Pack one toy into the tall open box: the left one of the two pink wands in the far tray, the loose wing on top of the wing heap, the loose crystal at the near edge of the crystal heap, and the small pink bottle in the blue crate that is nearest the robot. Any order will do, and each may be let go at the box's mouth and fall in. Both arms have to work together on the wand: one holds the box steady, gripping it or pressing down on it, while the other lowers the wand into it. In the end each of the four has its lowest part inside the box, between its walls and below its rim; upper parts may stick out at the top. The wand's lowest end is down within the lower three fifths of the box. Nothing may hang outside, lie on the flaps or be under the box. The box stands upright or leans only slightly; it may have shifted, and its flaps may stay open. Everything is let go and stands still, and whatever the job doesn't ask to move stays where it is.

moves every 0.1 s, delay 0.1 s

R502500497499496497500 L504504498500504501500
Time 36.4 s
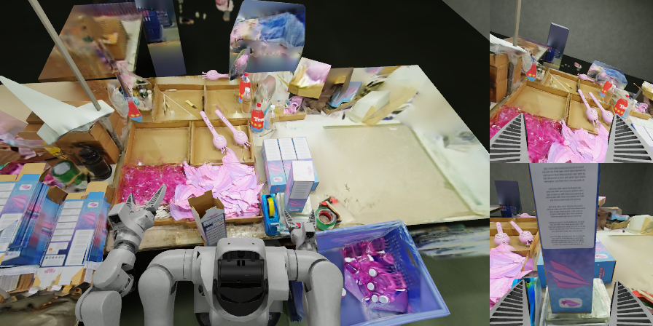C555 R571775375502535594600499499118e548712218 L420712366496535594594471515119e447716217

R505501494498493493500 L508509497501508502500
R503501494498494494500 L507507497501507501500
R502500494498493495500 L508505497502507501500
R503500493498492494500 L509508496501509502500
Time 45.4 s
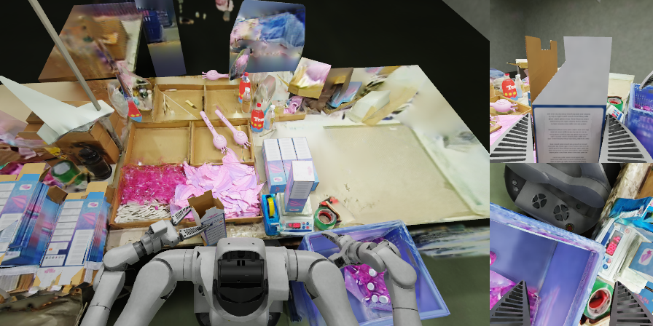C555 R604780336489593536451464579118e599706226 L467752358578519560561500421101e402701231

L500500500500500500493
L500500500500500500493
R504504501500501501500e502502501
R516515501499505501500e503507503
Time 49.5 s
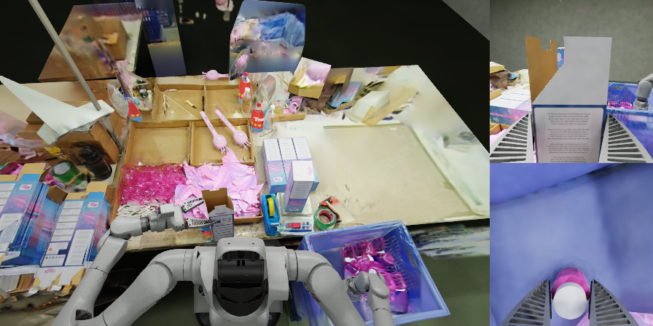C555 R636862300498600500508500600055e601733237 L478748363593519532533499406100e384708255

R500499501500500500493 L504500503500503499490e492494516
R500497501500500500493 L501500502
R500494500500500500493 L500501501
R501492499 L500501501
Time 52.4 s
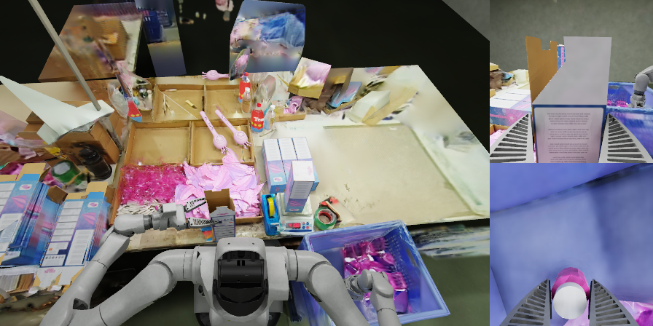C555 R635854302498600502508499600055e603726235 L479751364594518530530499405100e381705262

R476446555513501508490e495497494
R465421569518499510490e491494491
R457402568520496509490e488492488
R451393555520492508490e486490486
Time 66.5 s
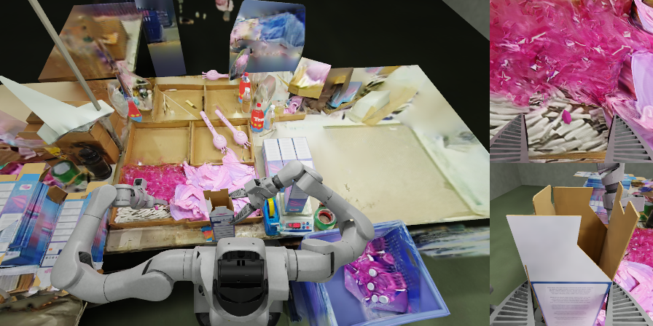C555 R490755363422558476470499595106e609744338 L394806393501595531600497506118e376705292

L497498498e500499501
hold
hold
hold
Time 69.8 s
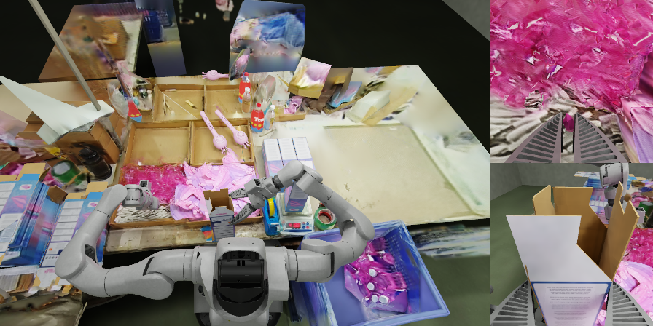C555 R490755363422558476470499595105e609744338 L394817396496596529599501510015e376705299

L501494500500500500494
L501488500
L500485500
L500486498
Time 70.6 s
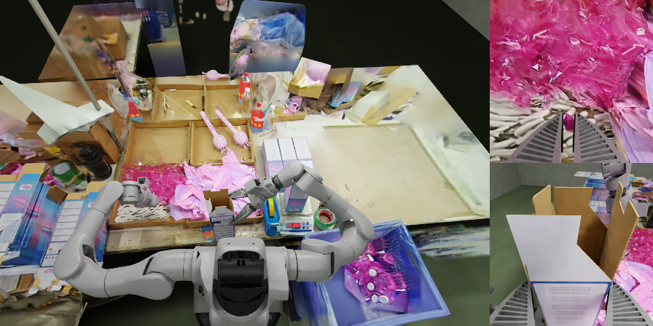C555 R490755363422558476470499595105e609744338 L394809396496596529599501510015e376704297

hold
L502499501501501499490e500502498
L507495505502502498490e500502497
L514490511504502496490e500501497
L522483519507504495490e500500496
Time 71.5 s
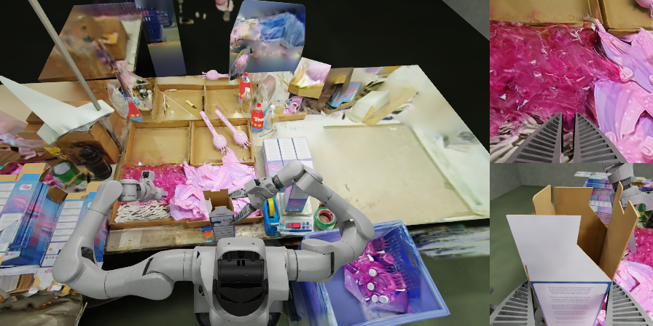C555 R490755363422558476470499595105e609744338 L412796408515588545599485497015e376705294

L550452524514511489490e500500491
L553447520515513489490e500501491
L554440515516514490490e500501490
L556436507517515491490e500501489
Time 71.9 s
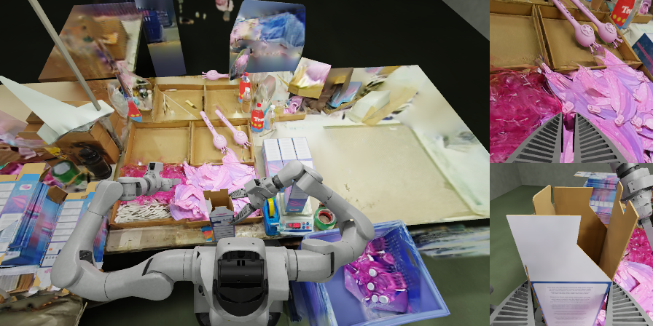C555 R490755363422558476470499595105e609744338 L434773416537573557593473474015e376705291

L555435499517517491490e500501488
L555437489516519492490e500501489
L552439481515519494490e500501489
L550442473515520496490e501501489
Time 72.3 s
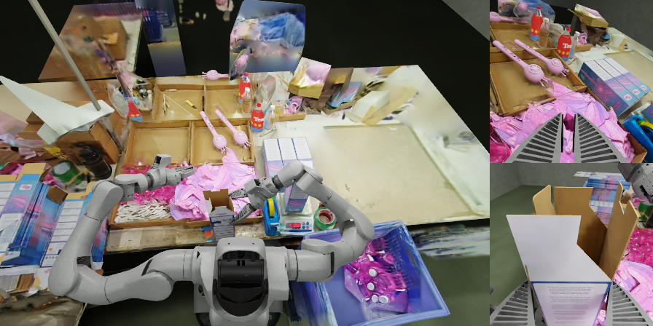C555 R490755363422558476470499595105e609744338 L457746413560554559579473445015e376705286

L546447465514521497490e501501488
L542454458513521499490e501501488
L537463455512520501490e501501487
L532471452511519502490e501502487
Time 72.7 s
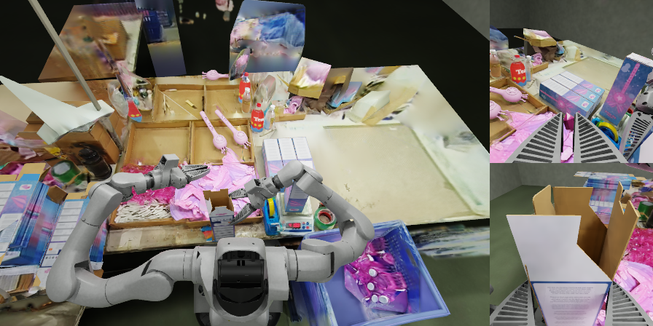C555 R490755363422558476470499595105e609744338 L474727396577543547558485420015e376705281

L526478451510518503490e502502487
L521485453509517504490e502502489
L517491456507515504490e501501490
L512495460506513504490e501501491
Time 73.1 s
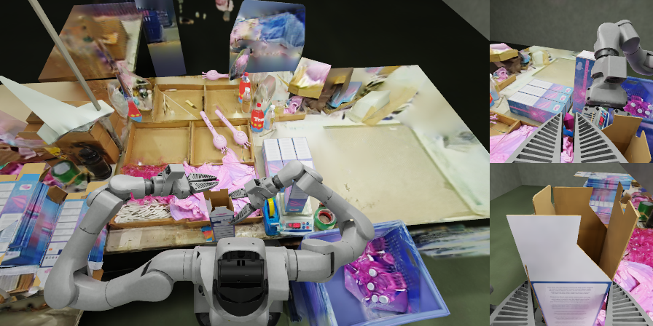C555 R490755363422558476470499595105e609744338 L484720376584543533537498407015e377705277

L508499466505511505490e501501493
L506500473504509504490e501500496
L504501481503507503490e501500497
L502501489502504502490e500500498
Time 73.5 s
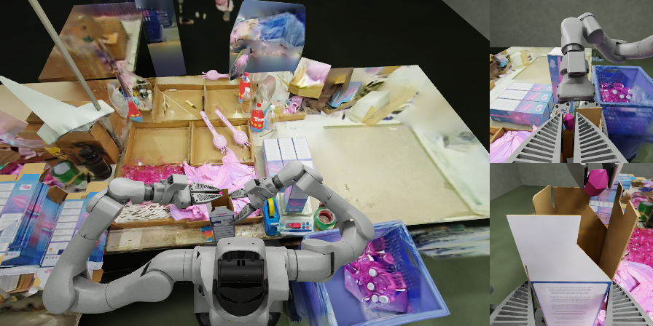C555 R490755363422558476470499595105e609744338 L486720364586546523524504403015e378706274

L501499496e500500499
hold
hold
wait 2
L500499500500500500518
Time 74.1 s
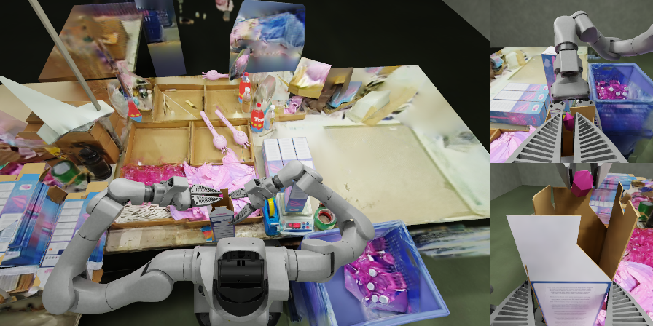C555 R490755363422558476470499595105e609744338 L486720363586547523523505403015e378706274

L500499500500500500518
L500500500500500500514
hold
L500494500500500500540
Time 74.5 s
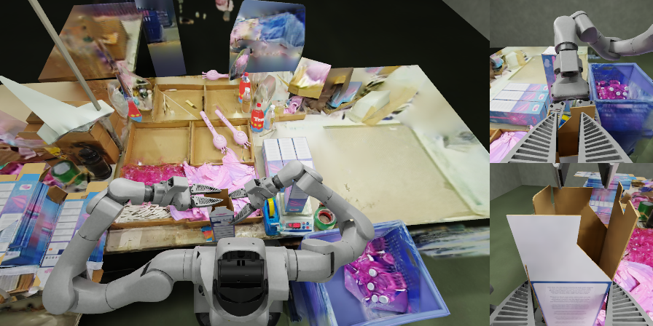C555 R490755363422558476470499595105e609744338 L486720363585547523523505403030e378705274

L500488500500500500540
L499485502500499500540
L499485503499499500526
L499490502499499500514
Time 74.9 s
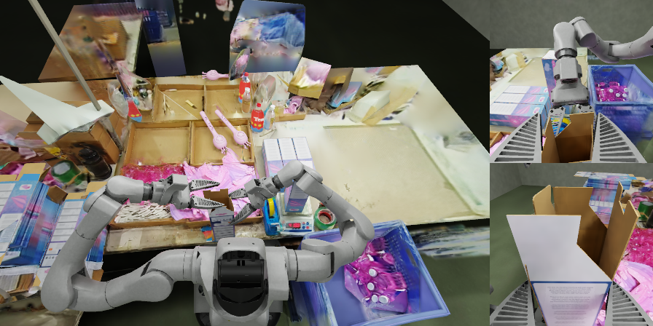C555 R490755363422558476470499595105e609744338 L487715363586546522523505403086e377704276

L499496502
L499499501
hold
L498500501
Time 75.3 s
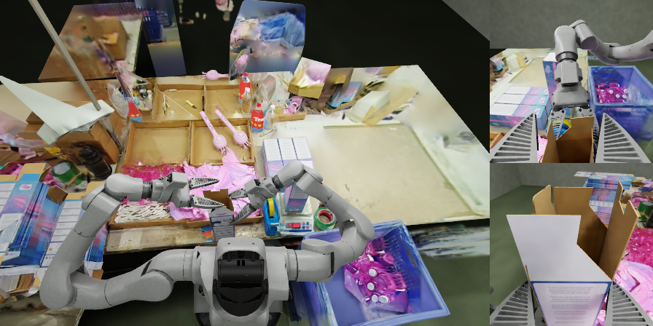C555 R490755363422558476470499595105e609744338 L487714363585547523523505403089e377703276

L498500501
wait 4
L500499502e500500501
L500497506503500499500e500502502
L499495512506500499500e500505503
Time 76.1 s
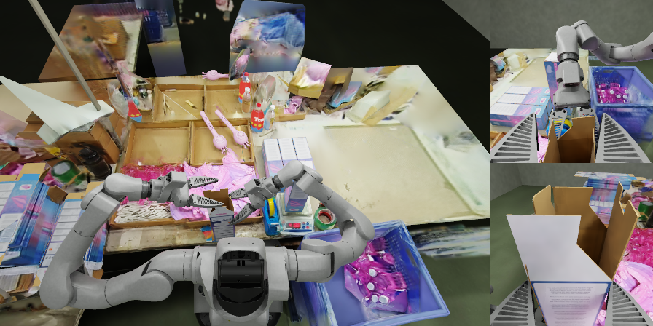C555 R490755363422558476470499595105e609744338 L486713365586546524524505403089e377703277

L499491519509500499500e499508506
L499487524512501498500e499509508
L498482528515501498500e499512509
L498480530518500498500e500514511
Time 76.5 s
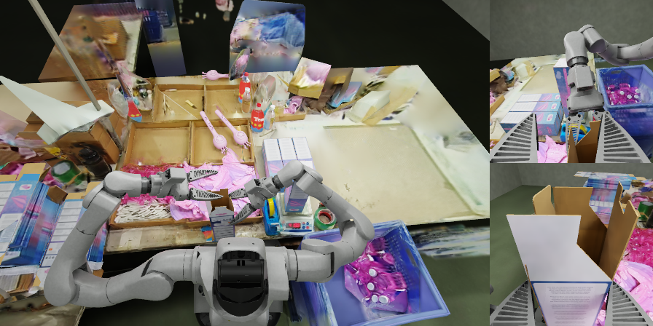C555 R490755363422558476470499595105e609744338 L485710374586541530524519405089e377707280

L498477532520501499500e500516513
L499475532521502499500e500516518
L501473531524502500500e500517520
L503473529525503501500e501517522
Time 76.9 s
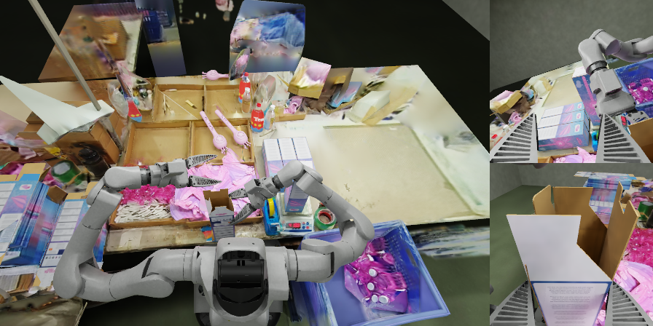C555 R490755363422558476470499595105e609744338 L484703388587531539522545414089e377713287

L507473527526504503500e501516527
L510475524527505504500e502515530
L515477519528507506500e503514532
L519481516529508507500e504511535
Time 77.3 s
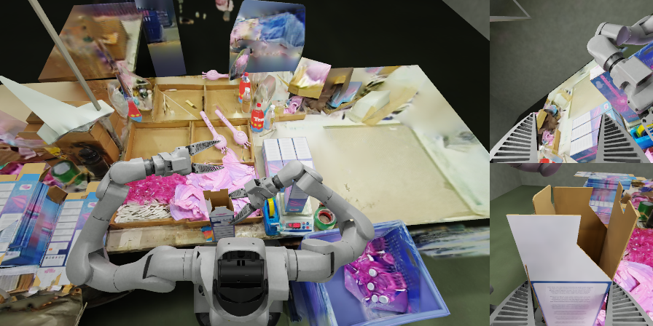C555 R490755363422558476470499595105e609744338 L488696399588523542513573433089e378719298

L524484512530509509500e505509537
L528490508529510511500e506506539
L532496504529511514500e507501541
L534503501530512516500e508498541
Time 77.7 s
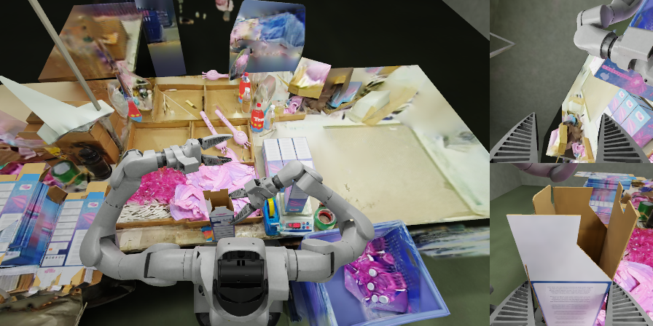C555 R490755363422558476470499595105e609744338 L499696404590522538491594466089e380722313

L535510499529513517500e509494541
L534518498528514519500e510490541
L531524498528514521500e511487540
L527530499527514522500e512484538
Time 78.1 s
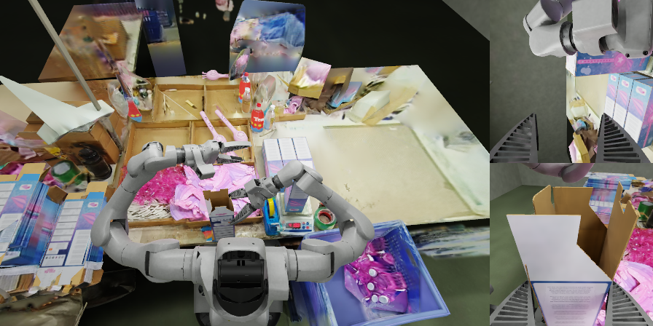C555 R490755363422558476470499595105e609744338 L513707405588534532462592506089e384718330

L522535501526514524500e512480535
L514538504525514525500e512477533
L507538508524513525500e512476529
L500539512523512525500e512476526
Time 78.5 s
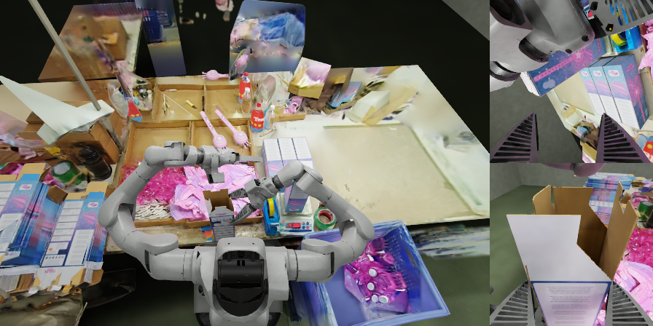C555 R490755363422558476470499595105e609744338 L520725407578554531438566543089e389711343

L493538514521512525500e512476523
L487535517519511524500e511475520
L483529520517509523500e510476517
L480524520515508521500e510478514
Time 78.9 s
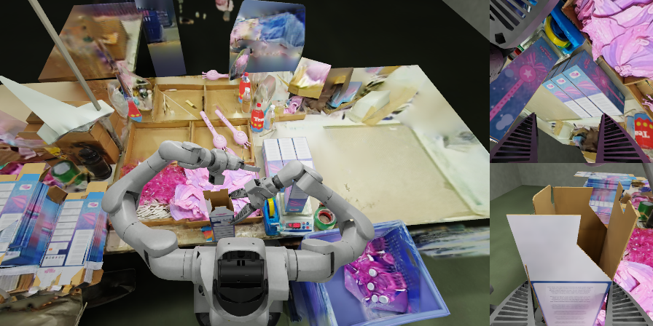C555 R490755363422558476470499595105e609744338 L515742414561570537429528565089e393702351

L479519520513506519500e508480511
L480515517511505517500e507483509
L482510515509504513500e506486506
L486507511506503510500e504490504
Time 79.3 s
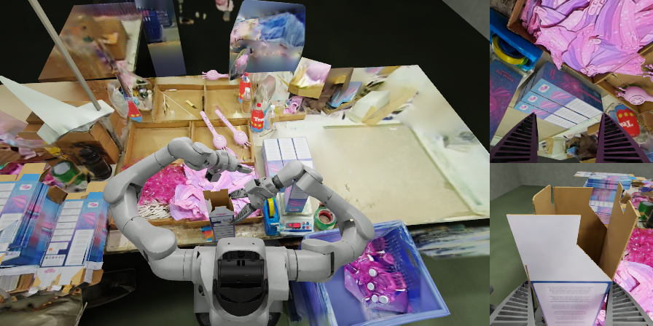C555 R490755363422558476470499595105e609744338 L507748421546576545430500572089e396695355

L491504506503502506500e503494503
L496501503502501503500e501498501
L498502500
L499503499
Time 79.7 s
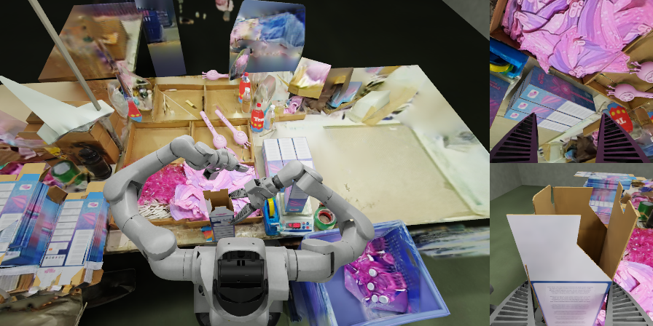C555 R490755363422558476470499595105e609744338 L505749423543577546431495572089e397693356

L499502499
L499502499
L499502499
hold
L501501499e500500500
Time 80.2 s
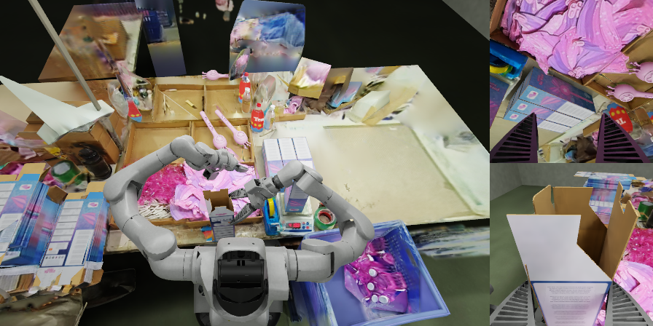C555 R490755363422558476470499595105e609744338 L504749423543578546431494573089e397693356

L504502500e501499501
L509502503501501499500e502496502
L514501506501502498500e504493503
L518501508502502498500e505490505
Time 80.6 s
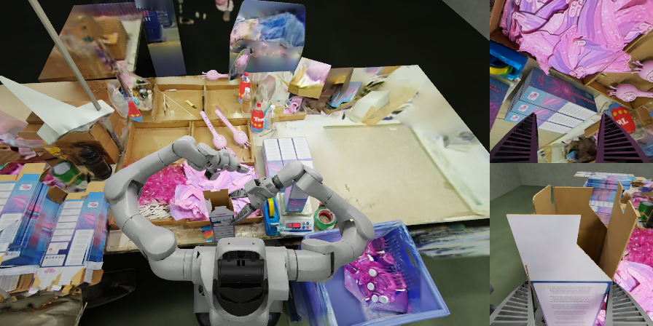C555 R490755363422558476470499595105e609744338 L507751423544577546433494574089e398692357

L521500511503502498500e507487506
L524498512504503498500e508485506
L527497512506504498500e509483506
L529497513507506498500e510481506
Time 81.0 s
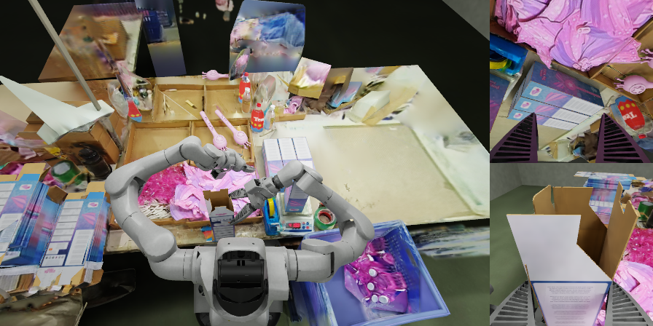C555 R490755363422558476470499595105e609744338 L516754428547575547437491577089e401687360

L532495511507509498500e510479505
L532495510508511498500e511478504
L530496508509512499500e510477503
L528497504509515500500e511476502
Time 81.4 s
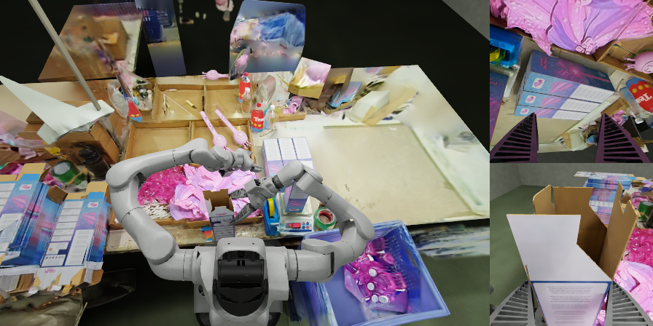C555 R490755363422558476470499595105e609744338 L527756431554570547449483584089e406679362

L526498497510518502500e511475501
L520502492510520504500e511474499
L514507485508522506500e510474498
L505512480507523508500e510475497
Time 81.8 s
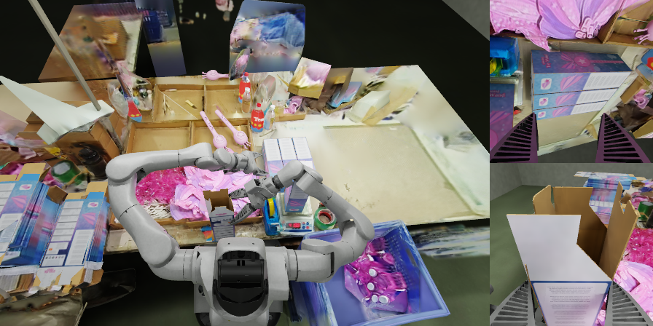C555 R490755363422558476470499595105e609744338 L535762426562569537477471593089e410670362

L494518477507524511500e509475495
L483523473506524513500e508476494
L471527470504524515500e508476493
L459529469502524518500e507477492
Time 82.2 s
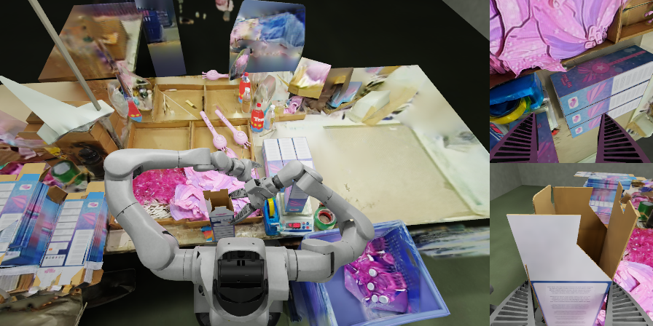C555 R490755363422558476470499595105e609744338 L526775414556580521516464592089e413661360

L448528471501522519500e506479491
L438527474500520520500e504480491
L431523476499519520500e504482490
L429518479498517520500e503483490
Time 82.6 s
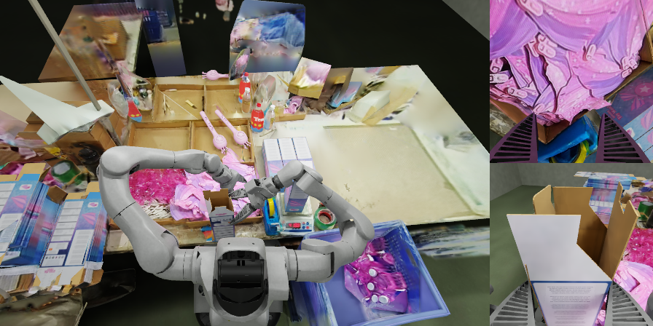C555 R490755363422558476470499595105e609744338 L499789402534594506551476582089e415654357

L430513483498514519500e503485491
L433508486498512517500e502487491
L440504489498510515500e501489492
L452500491498507512500e501491494
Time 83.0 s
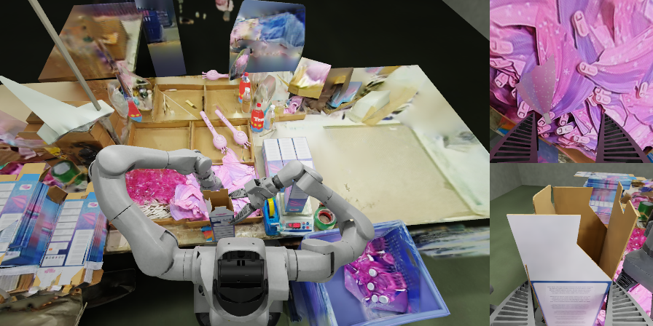C555 R490755363422558476470499595105e609744338 L470795395508600499569495572089e416649354

L465499493498505509500e501494495
L480498496499504505500e500496497
L494499499e500498499
hold
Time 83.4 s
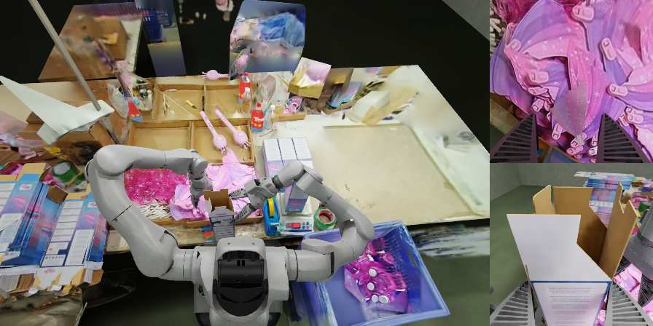C555 R490755363422558476470499595105e609744338 L459795393500600497572503569089e416647353

hold
hold
hold
hold
hold
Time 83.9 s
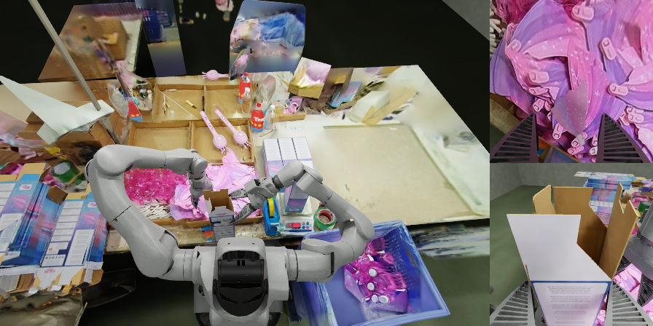C555 R490755363422558476470499595105e609744338 L460794393500600497573503569089e416647353

L500506499501501501495
L500512499502502501495
L499516497502502502494
L498517496e517498508
L498516496501502502500e519498508
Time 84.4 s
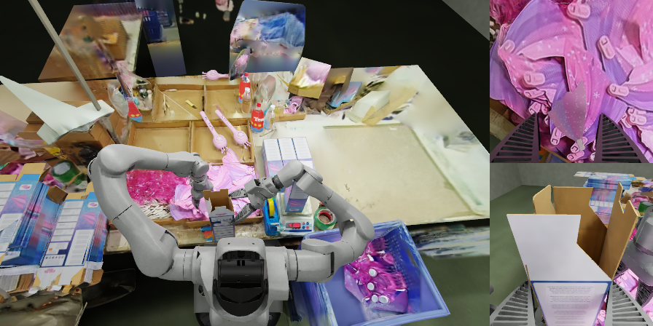C555 R490755363422558476470499595105e609744338 L460800393498600499574502567082e419648355

L499512498502503502500
L499512498
L498511497
L498508498
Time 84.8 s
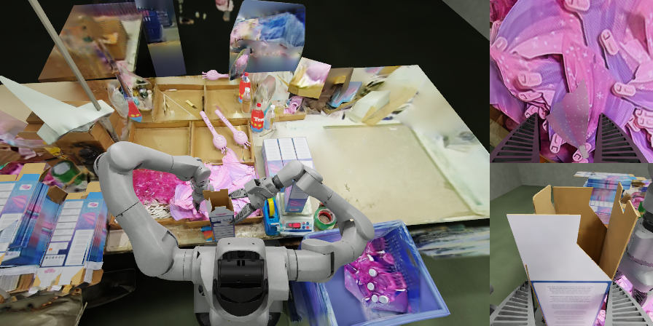C555 R490755363422558476470499595105e609744338 L460804393497600501576502565082e423648357

L498506499
L498506500
L497506501e506501503
L497504501501500501495e506500502
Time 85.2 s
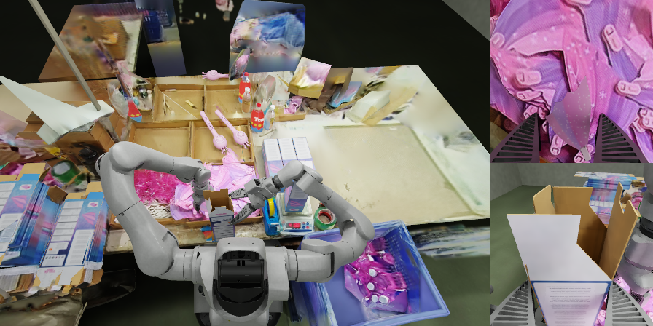C555 R490755363422558476470499595105e609744338 L460806392497600501576502565082e424649358

L498502501501500501495
L497501501501499501495
L497502500500499501491
L497502500500499500495
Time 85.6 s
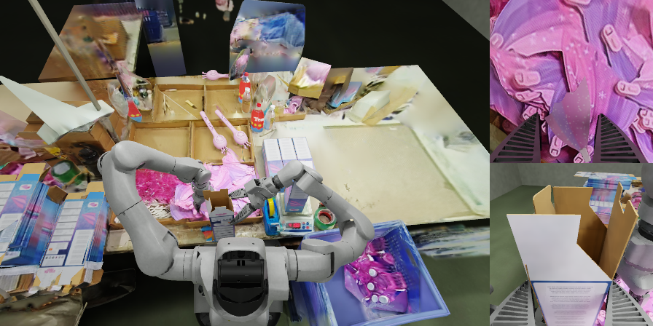C555 R490755363422558476470499595105e609744338 L460806392496600502577502564076e425649359

L497502500500499500491
L497502499500499501491
L497502499500500501491
L496502499500499501491
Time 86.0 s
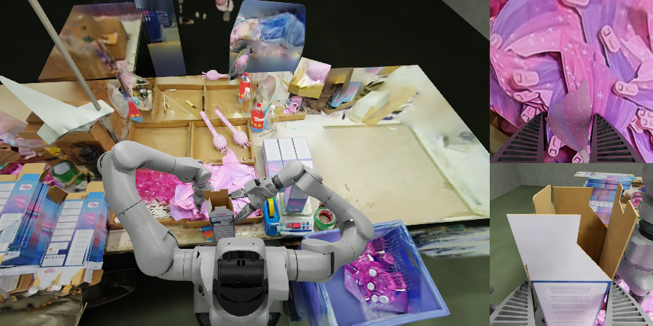C555 R490755363422558476470499595105e609744338 L461806393497600502577501564066e425649359

L496501498499499501491
L496501498499499501491
L496502498499499501495
L496502498500499501495
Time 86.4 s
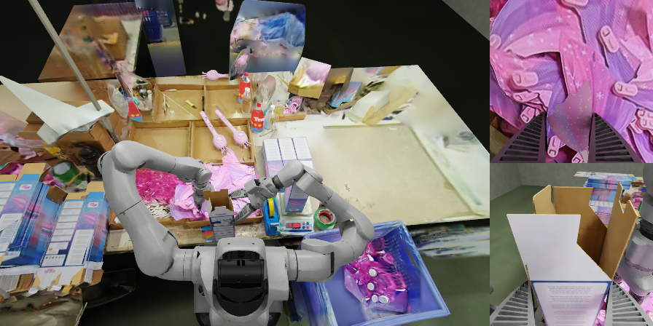C555 R490755363422558476470499595105e609744338 L461805393496600502577502564063e425648358

L496496498500499500495
L496490498500499500505
L497486498
L500485498
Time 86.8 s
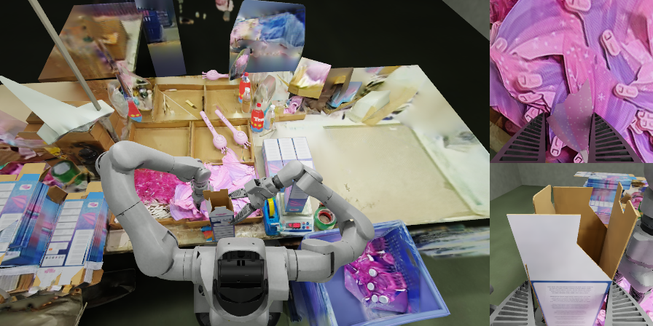C555 R490755363422558476470499595105e609744338 L459802393496600502576502565063e424647357

L501485498
L501491498
L501496498
L501499498
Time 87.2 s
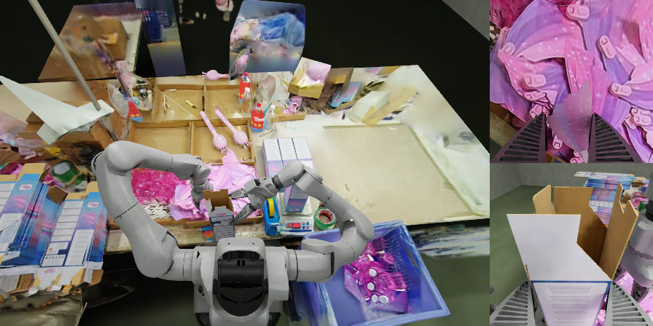C555 R490755363422558476470499595105e609744338 L459799393496600502576502565063e423644354

L501500498
L501500498
L501500498
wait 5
L503500501500499500500e500501501
L512499503499495497500e498504503
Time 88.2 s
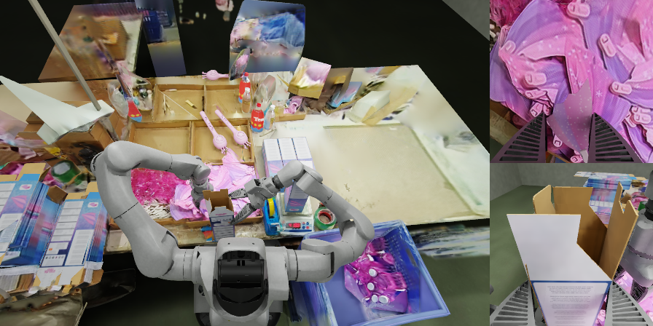C555 R490755363422558476470499595105e609744338 L460798393496600502576502565063e422645355

L522499507499490494500e494510505
L532497513499485492500e490515507
L538496513497480489500e486520509
L540493513494475487500e483524509
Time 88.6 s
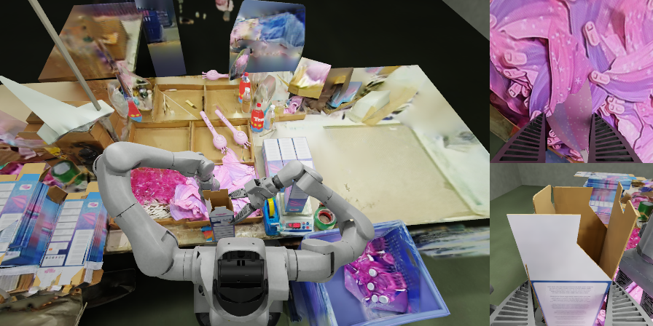C555 R490755363422558476470499595105e609744338 L475796396509600500562495578063e419649356

L541489513491471486500e480528508
L538485512487469485500e478531507
L533481508483467484500e475534504
L527476506480465484500e473535500
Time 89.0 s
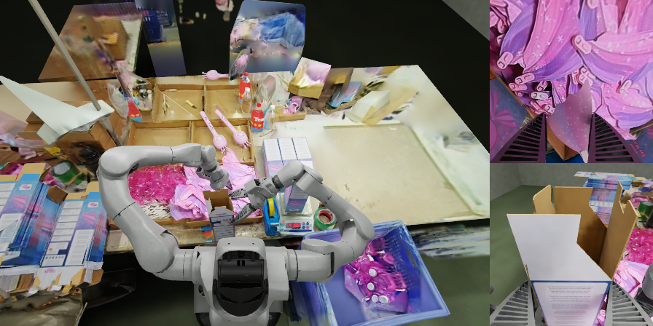C555 R490755363422558476470499595105e609744338 L495786401534594493524499597063e411660358

L520472503476466484500e472535496
L512468501474467483500e472535493
L505463500472469482500e472533488
L498458500471472482500e473531485
